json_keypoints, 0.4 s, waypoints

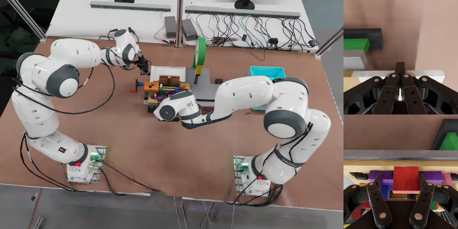R 357 16 167, 62 1 -79, -3 100 -1, 64. L 566 180 143, 2 -32 -95, 100 2 1, 0. Camera -163 -22 1113, 41 2 -91, 7 -100 1
{"right": {"points": [282.7, 15.0, 261.6, 358.2, -26.0, 167.8, 355.8, 58.0, 166.8]}, "left": {"points": [564.5, 217.7, 257.2, 576.7, 180.1, 143.4, 556.2, 179.6, 143.2]}}

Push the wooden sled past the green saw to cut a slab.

{"right": {"points": [281.1, -7.6, 264.2, 356.7, -47.1, 170.0, 353.8, 36.8, 169.9]}, "left": {"points": [565.4, 197.1, 257.1, 577.0, 159.6, 143.2, 556.8, 159.0, 143.2]}}
